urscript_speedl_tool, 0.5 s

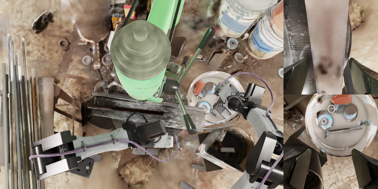R 395 1010 231, -31 84 44, 63 -16 76, 78. L 5 950 59, 32 95 -1, -5 0 -100, 75. Camera 965, 0 96 26, 100 0 0

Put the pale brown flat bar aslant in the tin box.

speedl(in_tool([0.079, -0.099, -0.122, 0.04, -0.05, -0.12]), a=5) # right
rq_move(26) # right
speedl(in_tool([-0.028, 0.007, -0.126, -0.02, -0.07, -0.04]), a=5) # left
rq_move(32) # left
